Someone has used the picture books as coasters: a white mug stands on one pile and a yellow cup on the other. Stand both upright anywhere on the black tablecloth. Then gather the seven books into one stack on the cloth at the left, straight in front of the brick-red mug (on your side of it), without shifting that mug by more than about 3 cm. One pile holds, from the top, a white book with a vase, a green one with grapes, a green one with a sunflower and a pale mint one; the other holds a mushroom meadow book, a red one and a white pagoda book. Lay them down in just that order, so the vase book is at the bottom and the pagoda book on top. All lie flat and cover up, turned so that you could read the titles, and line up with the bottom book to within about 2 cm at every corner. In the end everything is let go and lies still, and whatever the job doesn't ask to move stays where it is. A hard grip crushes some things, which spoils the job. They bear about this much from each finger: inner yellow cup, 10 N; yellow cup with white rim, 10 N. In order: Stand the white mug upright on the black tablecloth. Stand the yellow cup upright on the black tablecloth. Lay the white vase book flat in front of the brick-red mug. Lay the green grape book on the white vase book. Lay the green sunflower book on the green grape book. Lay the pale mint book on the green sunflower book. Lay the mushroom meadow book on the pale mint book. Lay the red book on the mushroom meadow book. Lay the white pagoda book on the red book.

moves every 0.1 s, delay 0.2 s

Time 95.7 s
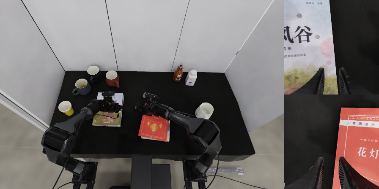C559 R508726359478590537595528487018 L469727364532588535595470487020

R546502490500503497500 L537497499503502502500
R536502493500503497500 L526497502503501502500
R536502494500502497500 L527497502503501502500
R539502492500503498500 L531497501503501502500
R544503490500503497500 L536497499503501502500
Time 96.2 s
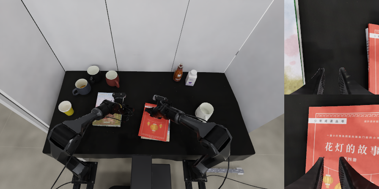C559 R522726356482591537595526483018 L483728362531588535595473483020

R535503492500502498500 L526497500
R530502493500502498500 L521498501502501502500
R527501494 L517498501
R526501493500502498500 L516498501
R523502494 L513497501
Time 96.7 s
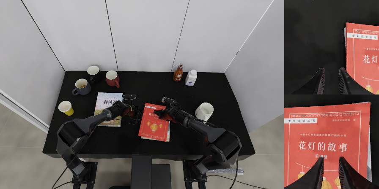C559 R535727353485591538595524481018 L496728361531588536595475480020

R519502495 L510497502501500502500
R517501496 L507497503
R515501496500502499500 L505497503
R514501496 L504497503
R514501496 L504497503501500502500
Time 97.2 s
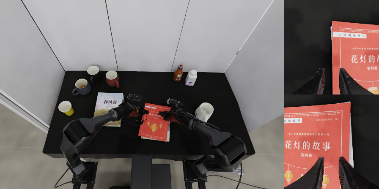C559 R541727351487591538595522480018 L503728359531588535595475479020

R515501497 L505497503
R512501498 L502497504
R508501498 L499497505
R506501498 L496497505
R506501498 L496496505
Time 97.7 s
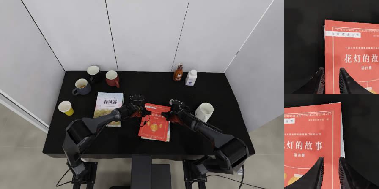C559 R545728350487591538595522479018 L506729359531589535595476478020

R505500499 L496496505
R505500499 L496496505
R504500499 L496497505
R503501499 L497498504
R502501499 L498498503
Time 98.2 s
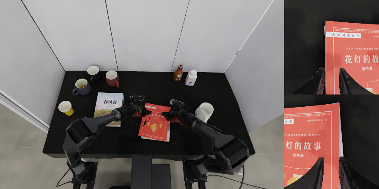C559 R545728350487591539595522478018 L506728359530589535595477478020

L499498502
hold
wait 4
R499511495 L499510494
R498521490499498500500 L498521488500499500500
R498524492 L498525489
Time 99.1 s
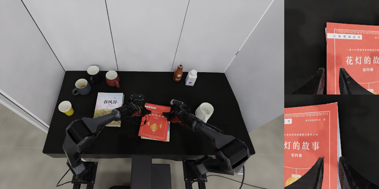C559 R546728350488592538595522478018 L505728360529589536595477478020

R497522497 L501523492
R497518501 L504519496
R497516501 L504518497
R497513501 L503516496
R497512501 L503515496
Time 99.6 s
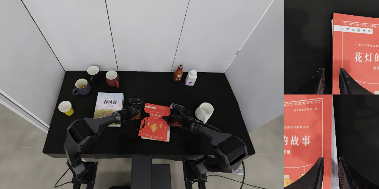C559 R547735347487592538595522479018 L504735358528589537596478481020

R498511500 L502514495
R499511498499500499500 L501514495499501501500
R498509497 L501513494
R497508497498500498500 L502512493498501501500
R493505500499499499500 L507509493
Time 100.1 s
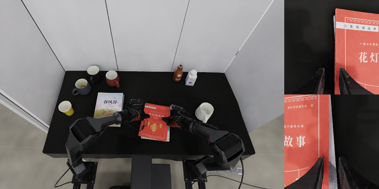C559 R547739347488592538595522478018 L504738358528589537596478481020

R490504502500499500500 L510506493499501499500
R488503503 L512504493
R490503502 L510504494
R491502503500499501500 L509503496500502498500
R492501504501499502500 L509501497501502497500
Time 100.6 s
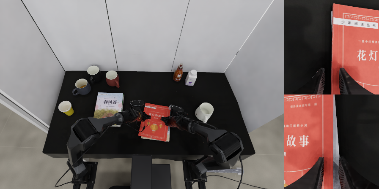C559 R545739348488592538595522478018 L505740357528589536596478481020

R490499505502498503500 L511500498501502496500
R489498506503498503500 L512499497501502496500
R491498505502499502500 L510500497501502497500
R492499504 L509500497501502498500
R492499504 L509501497501502498500
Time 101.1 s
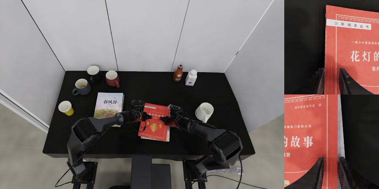C559 R543739348486591539595524479018 L507739357530588537595476481020

R492499504 L509501497500502498500
R492499504 L509501496500502498500
R492499504502498502500 L509500497500502498500
R492499504502498502500 L509501497
R493498504 L508500497
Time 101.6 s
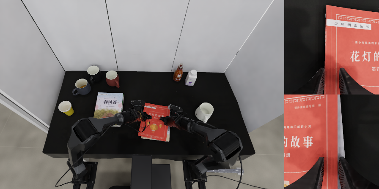C559 R543739348486591539595523478018 L507739357530588537595476481020

R493498504 L508500497
R490493507504499505500 L512493498501501493500
R488487511506499509500 L516486500502502489500
R489479512508499511500 L516477500502501486500
R491471513509500513500 L517468501502501484500
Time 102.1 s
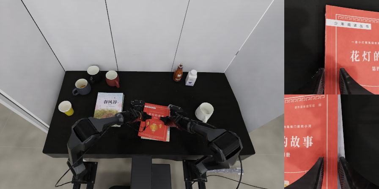C559 R543739348486591539595524479018 L507739357530588536595475480020

R487462513509500513500 L512459501502500484500
R484457513508500512500 L507453502502500485500
R473457514507499510500 L497455502503499489500
R463457516506498509500 L489460502502499492500
R460461515506498508500 L487468500501499495500
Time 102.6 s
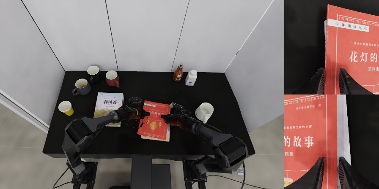C559 R542732349477588541592534479019 L505731358540585535592464482020

R455466515505497507500 L482475500500500496500
R451470517505497507500 L478480499500499497500
R451473516505497506500 L478484498500500497500
R449476516505497507500 L476487498499499497500
R446477517505496507500 L473491497498500497500
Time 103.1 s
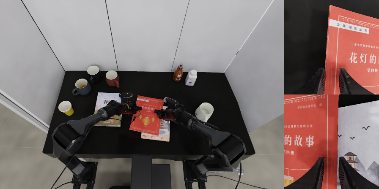C559 R530724353473587541591537482019 L493723362540584537592463486020

R448479516505496507500 L475493496498500498500
R446480516505496507500 L474495496497500498500
R445481516505496507500 L472497495497500498500
R446481515505496507500 L474499494496501498500
R445482514505496507500 L474500493496501498500
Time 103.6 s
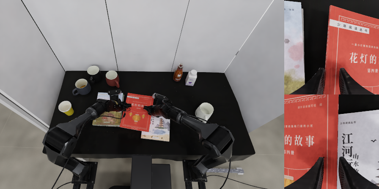C559 R515722358471587539592537486019 L478721365538584539592463490020

R444482514504496507500 L473501493495501498500
R446483513504496507500 L475502491495501498500
R445483512504496507500 L475503491495502497500
R444483512504496507500 L473504491494502497500
R447483511504496507500 L477503490494503496500
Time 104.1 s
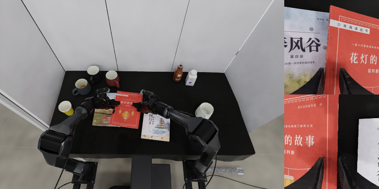C559 R499722363469587538592537489019 L462721369536584541593464493020

R446484510504496507500 L477505490494503496500
R445486511503495506500 L476507491494503496500
R448487509503496506500 L479508490494503496500
R451489508502496506500 L482511490493503495500
R456490505502496506500 L486512490493504495500
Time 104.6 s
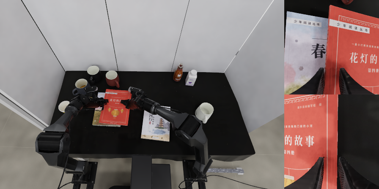C559 R484723367467587537592538493019 L446722372534584543593464496020

R460491504502496505500 L490511490493504495500
R464490502502496505500 L495509490494504495500
R470489500502497505500 L501506490494504494500
R477491497501497505500 L508508489494504494500
R482493495501498505500 L514510487494505494500
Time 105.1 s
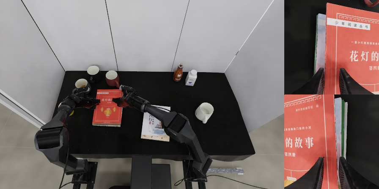C559 R470725372466587537592538496019 L433726373532585543594465499020

R485494494502498505500 L517511487495505494500
R485493495502498505500 L517510487495505494500
R485494495502498506500 L517511486495504494500
R485494495502498506500 L516512486495504494500
R485494496502498506500 L516512486494504494500
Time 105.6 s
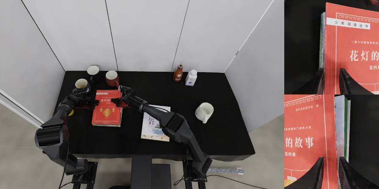C559 R469727372467587536593537496019 L432728374533585542594465497020

R485492496503498506500 L516509486494504494500
R484489496503498506500 L516506486495503495500
R485488496503498506500 L516504486495503495500
R485487496502499506500 L517504486495503494500
R485487496502499506500 L517503486495504494500
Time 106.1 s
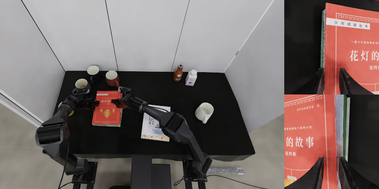C559 R469729372466587536593537496019 L432731374533585542594465497020

R485487496502499506500 L517503486495504494500
R486487496502498506500 L517503486494504494500
R485487496502498506500 L517503485494504494500
R487491494503498506500 L519507485494504494500
R488495491503498506500 L520510484494504494500
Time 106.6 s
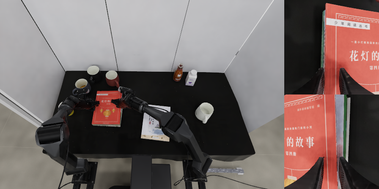C559 R469729372466587536593537496019 L431731374533585542594465497020

R489499492502499505500 L519514484494504495500
R490499494502499504500 L517516485495504495500
R492495496502499503500 L513513487496503496500
R495495497502499501500 L510511488496503497500
R498496497501499500500 L507508490496502498500
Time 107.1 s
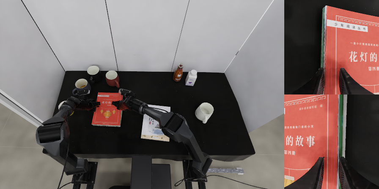C559 R469733371466587536593537496019 L432733374533584542594465497020

R501498498500500498500 L503506493496501499500
R504498499 L499503495497501500500
R507498499499500497500 L496501497498500500500
R509496499499500497500 L494497497
R511493499499500497500 L492494497
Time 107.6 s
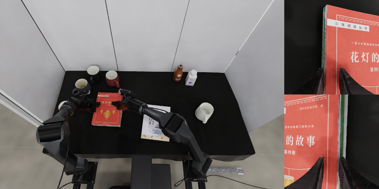C559 R469733371467587536593537496019 L432734374532585542594466497020

R512486499499500497500 L493488495
R513479499499500497500 L494481494497501499500
R524479498499501497500 L509481490
R533481496499502497500 L522484486498501500500
R543487492499502496500 L534489483
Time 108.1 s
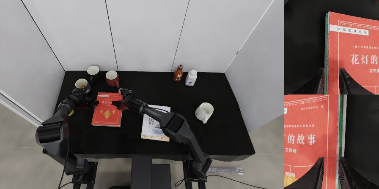C559 R470730370467587536593536497018 L430730375532585542594467497020

R550492491499503496500 L540493481498502501500
R548493492499502496500 L537496483
R548494493500502496500 L536497485498500502500
R549495493500501496500 L536498485498500502500
R547496492500502497500 L535499485
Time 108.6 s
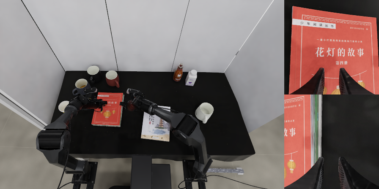C559 R485726366471589535594533495018 L445726371532586541594467494020

R548498492500502496500 L535500485499500502500
R548499491500502496500 L535501486
R547500491500501496500 L533502487500500502500
R548501491500501496500 L533503488500500503500
R548502490500501496500 L535504488
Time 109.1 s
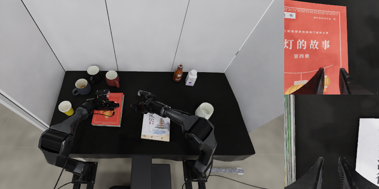C559 R500725362474590536595531493018 L461725367531586539595469492020

R546503490500502497500 L534504490
R546504489500502497500 L534505491499500502500
R547505489499502497500 L535505492499500503500
R546504489499502497500 L534505492
R546505488499502497500 L534506491500500503500
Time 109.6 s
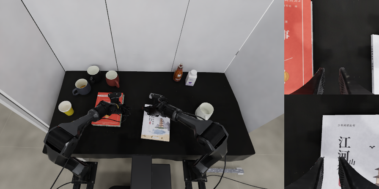C559 R518726358478590537596527492018 L479726363530587539595472490020

R545505487499502497500 L532507490499500504500
R543505488499502497500 L529507491499500504500
R532503491499501498500 L517506494498499504500
R527502492499501498500 L511506495498499504500
R524502492 L509505495498499504500
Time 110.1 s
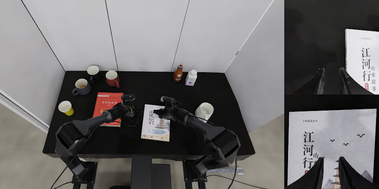C559 R534728355481591537596524490018 L496727360530587540595473488020

R524502491 L509505495499499504500
R522502492498501498500 L507505495499499504500
R519502493 L504505497499498504500
R516502493 L501504498499498504500
R516503492 L500504498499499504500
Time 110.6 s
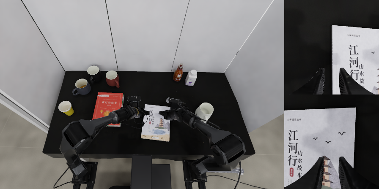C559 R541728353482591537597523489018 L503728358529587539596474487020

R515503492498502499500 L500504498499499504500
R515502493 L500504498499499503500
R513502494 L498504499499499503500
R510501494 L495504500499499503500
R508501495 L493503500499499504500
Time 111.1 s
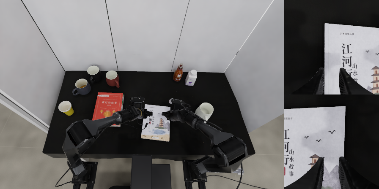C559 R546729352483591537597522489018 L507728357529587539596474487020

R506501495 L492503500499498504500
R506501495 L492503501499498503500
R506501495 L492503501499498503500
R506501495 L493503501499499503500
R505501496 L494503501
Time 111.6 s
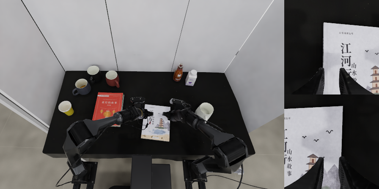C559 R546729352483591537597523489018 L507728357528588539596475487020

R503501497 L496502501
R502501497 L498500501
R501501498
hold
hold
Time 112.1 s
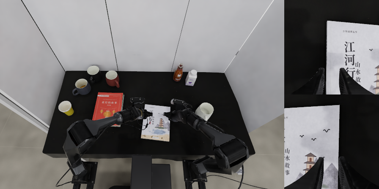C559 R548729351484592537597522488018 L506729356526589538597477488020

hold
hold
R500511494 L500510495
R500522489 L500521490
R499524491 L501525491
R497521498 L503524493
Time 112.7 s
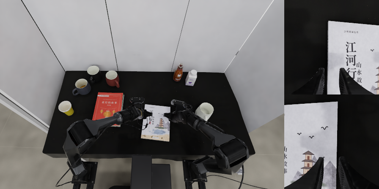C559 R548731350484592536597522487018 L505730356525589539597478488020

R497516502 L505518496
R497514503 L505515497
R497512503 L505512497
R497511503 L504511496
R498510501501500499500 L503510496
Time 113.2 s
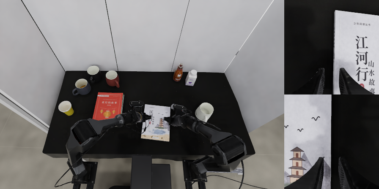C559 R549738348484592536597522487018 L505738355524589539597479489020

R499510499 L502511495499502499500
R498509499499500499500 L502510495499502500500
R496507499 L503509495499501501500
R492505500 L508506495499501499500
R489505501 L512505494
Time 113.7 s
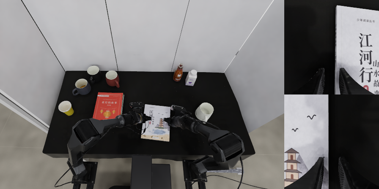C559 R549740348485592536597521486018 L505741355524589539597478489020

R488504502500499500500 L514504494499502498500
R490503503501499501500 L514503494499502497500
R492502503 L513502494500502496500
R492501504502499502500 L513500495500502495500
R491500505502499502500 L515499495500502495500
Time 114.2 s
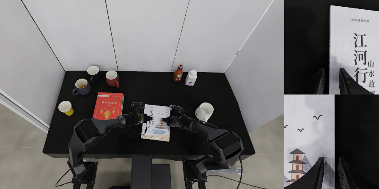C559 R547740348485592537597522486018 L507741355525589539597478488020

R491500506502499502500 L513499495500501496500
R493500505 L510498496500501496500
R494500504 L510498496500501496500
R494500504 L510499496500501497500
R494500504 L510498496500502497500
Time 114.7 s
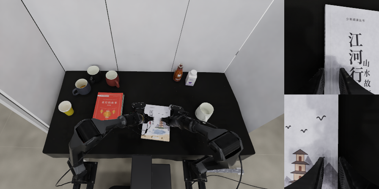C559 R546740348484591537596523486018 L509741355527588539596476487020

R494500505 L510498496500502497500
R494500504 L510499496500502497500
R494500504 L509499496500501497500
R494500504 L509499497500501497500
R493495507503500504500 L514491498501502492500
R492490509505500507500 L518484499502503488500
R493483508505500509500 L520474499503503484500
R494477507505501510500 L521464500503503482500
R489467508505501511500 L515454502504502483500
R485460508505500511500 L510447505504501484500
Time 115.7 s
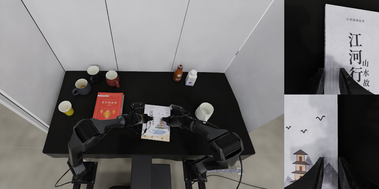C559 R546740348480591537595526485018 L509740354531587537595471488020

R470453513506499510500 L497446508505500487500
R458448517507498509500 L485447510504499491500
R450453519506498508500 L477456509503499494500
R448459518506498507500 L475465508503500495500
R450467516505498507500 L477474506502500496500
